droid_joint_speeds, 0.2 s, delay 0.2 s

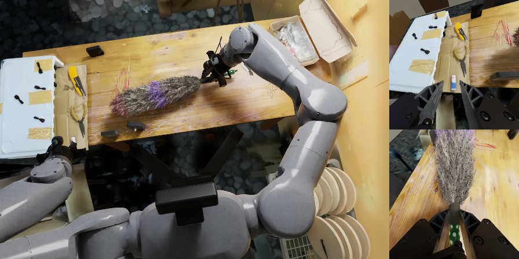R joints -11 -49 -7 -66 36 3 67, 465 -110 349, -10 56 -82, 98 18 0, 13. L joints 89 43 -39 -141 -107 -7 27, 284 403 399, 57 21 -79, 2 -97 -24, 31. Camera 97 -17 1287, 19 -3 -98, -15 -99 0

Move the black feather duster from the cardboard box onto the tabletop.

[-0.05, -0.04, -0.01, 0.06, -0.01, -0.04, -0.02, 1.00, 0.00, 0.00, 0.00, 0.00, 0.00, 0.00, 0.00, 0.61]
